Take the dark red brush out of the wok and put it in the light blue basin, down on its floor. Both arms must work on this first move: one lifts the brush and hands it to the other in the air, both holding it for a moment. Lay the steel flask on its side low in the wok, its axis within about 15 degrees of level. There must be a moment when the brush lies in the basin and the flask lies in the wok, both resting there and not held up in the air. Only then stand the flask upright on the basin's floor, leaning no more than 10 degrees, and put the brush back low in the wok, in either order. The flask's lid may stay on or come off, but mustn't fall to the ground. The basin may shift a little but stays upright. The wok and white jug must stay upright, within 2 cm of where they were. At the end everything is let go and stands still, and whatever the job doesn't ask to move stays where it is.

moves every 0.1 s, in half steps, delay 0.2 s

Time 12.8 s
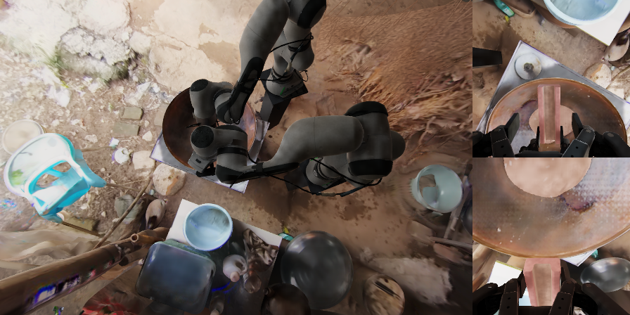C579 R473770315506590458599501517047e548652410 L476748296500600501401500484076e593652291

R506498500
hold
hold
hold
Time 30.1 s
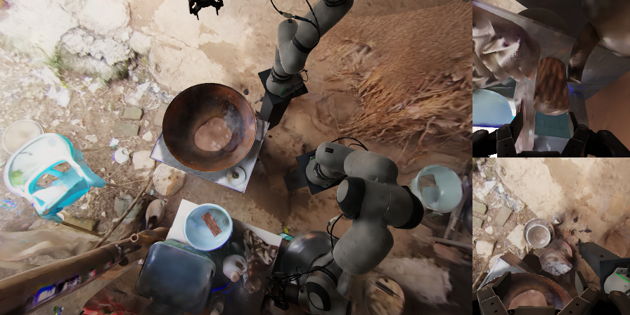C579 R468728462500600500596500526089e585652436 L536783156430571499502500400067e601663248

L477508492
L484508493
L491506497
hold
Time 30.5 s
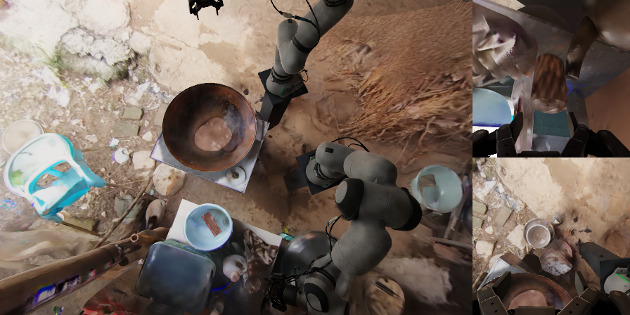C579 R468728462500600500596500526089e585652436 L533784155429571500500500400067e601664247

hold
L503494503
L501494504
L501494504
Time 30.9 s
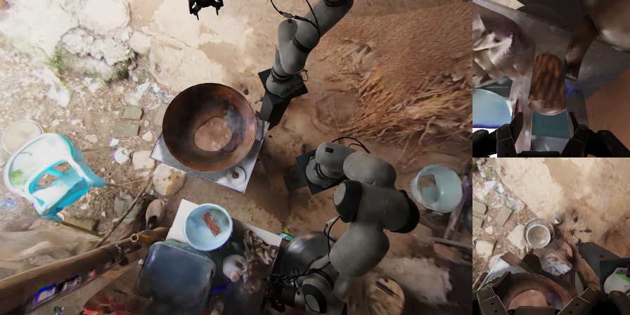C579 R468728462500600500596500526089e585652436 L532784154429571500500500400067e600665246

L503498503500500500522
L501502501500500500522
L490512502500500500520
L479524502500500500510
L463540500
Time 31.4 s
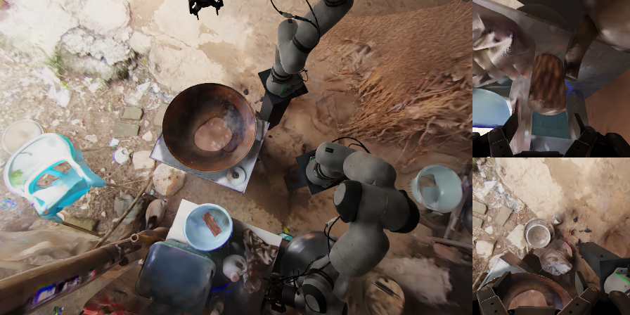C579 R468728462500600500596500526089e585652436 L532784154429571500500500400089e600665246

L452554498
L446562492
L446568487
L453562485494500497500
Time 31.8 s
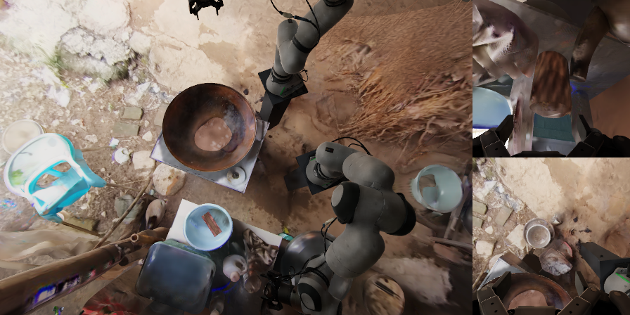C579 R468728462500600500596500526089e585652436 L526789156428570502500503400089e598667243

L460556484493500499500
L470546482493500499500
L479538482491500497500
L487526485491500497500
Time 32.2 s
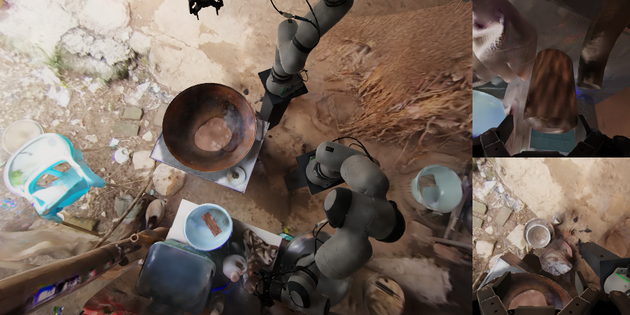C579 R468728462500600500596500526089e585652436 L519796156428570503500504400089e594672239

L494518486491500497500
L498512487491500497500
L500510489491500497500
L501510490491500497500
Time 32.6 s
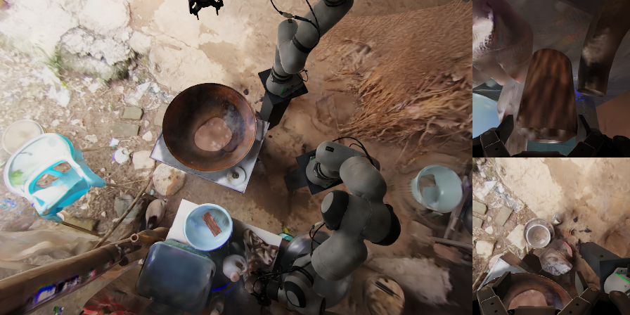C579 R468728462500600500596500526089e585652436 L518798155428570503500504400089e593674238

L503512491493500496500
L501510493494500497500
L500508497
L500504497
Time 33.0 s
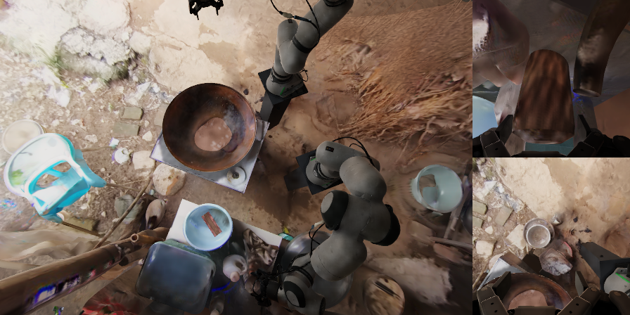C579 R468728462500600500596500526089e585652436 L518799154429570501500501400089e593674238

hold
hold
hold
hold
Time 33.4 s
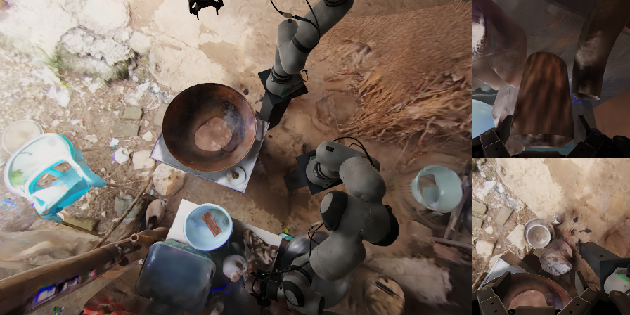C579 R468728462500600500596500526089e585652436 L518799154429571500500500400089e592674238

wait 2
L501500501500500500460
L501502501500500500460
L501502501500500500460
L501502501500500500460
L503482503500500500460
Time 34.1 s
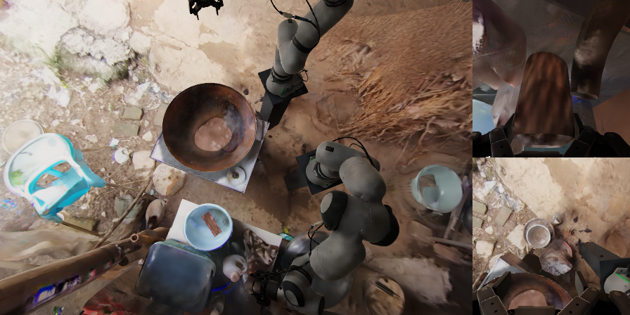C579 R468728462500600500596500526089e585652436 L518799154429571500500500400077e592674238

L507460504500500500460
L513422504
L518384507
L527340515
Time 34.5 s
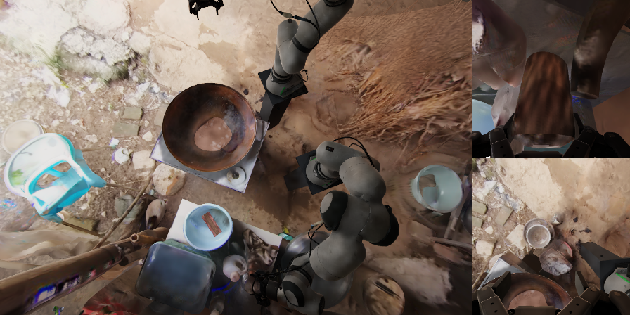C579 R468728462500600500596500526089e585652436 L518797153429571499500499400077e593672240

L534312528
L547306560508508500490
L559310586508514500490
L572342626508532497490
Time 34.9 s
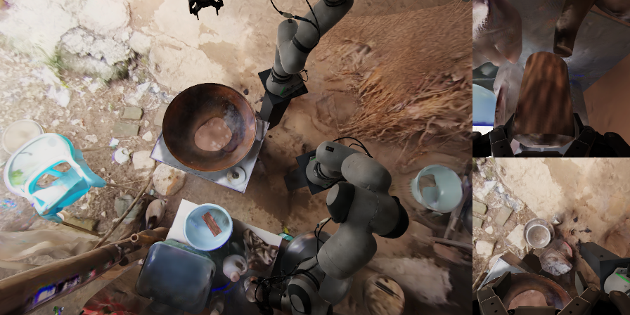C579 R468728462500600500596500526089e585652436 L521774152429570499499497400077e598664249

L583372656508546497490
L574412684508556497490
L562438697507560496490
L531464706504564499490
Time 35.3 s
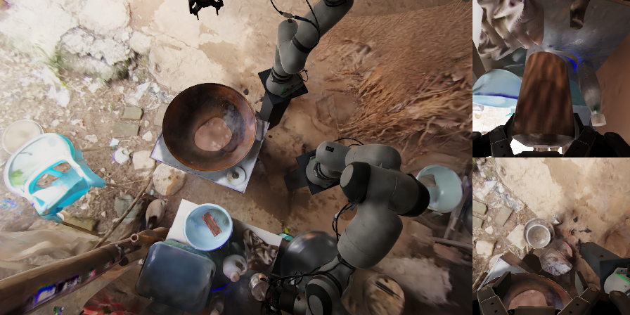C579 R468728462500600500596500526089e585652436 L529756170431570516477499403077e604656262

L507476708503564497490
L480488704501564499490
L463492701501564499490
L456496697500564497490
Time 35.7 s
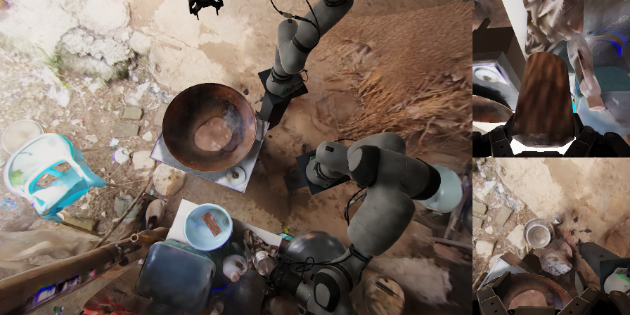C579 R468728462500600500596500526089e585652436 L528754193438570535451499413077e607652270

L457498693500564497490
L460498687500564497490
L463498684500562497490
L464498680500562497490
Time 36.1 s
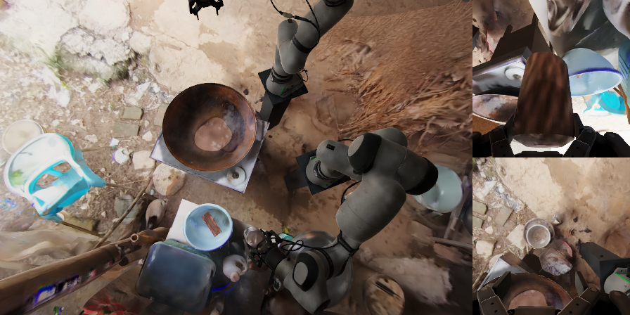C579 R468728462500600500596500526089e585652436 L517756221451570552426499433077e605651275

L465498679500560497490
L465498676500560497490
L467498672500558494490
L467500669500558494490
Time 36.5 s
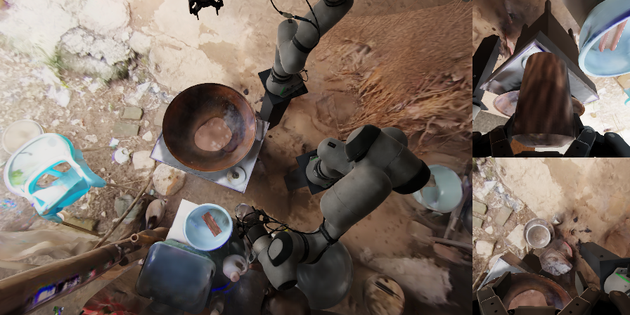C579 R468728462500600500596500526089e585652436 L507757247469570564410498457077e602651278

L462504665500558494490
L458504660501556496490
L452504655501556496490
L450506652501554496490
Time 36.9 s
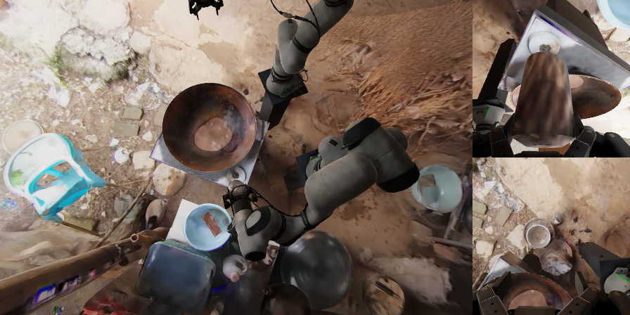C579 R468728462500600500596500526089e585652436 L500759274488571569401498484077e597652281

L445506648501554496490
L444506646500550494490
L440508645500548494490
L437512645498546493490
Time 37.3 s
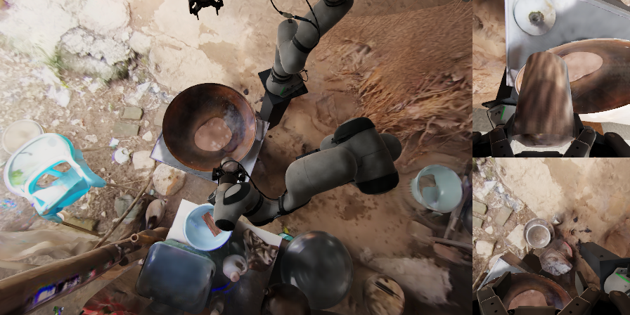C579 R468728462500600500596500526089e585652436 L491761299506571571401497511077e588655280

L432518644498544493490
L431534639497540492490
L430550635497538492490
L432574627491536494490
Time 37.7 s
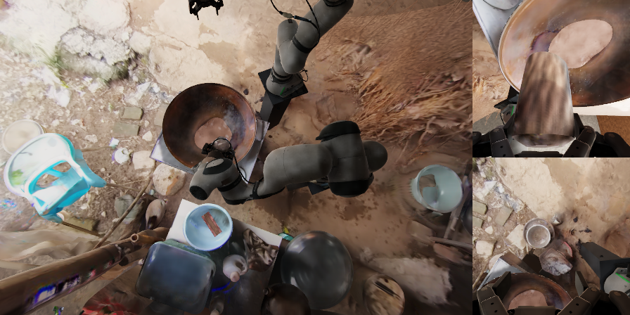C579 R468728462500600500596500526089e585652436 L483763324522571567406497534077e575662280

L432594621486534500490
L439612608477528506490
L445620600469522512490
L456612577468514513490
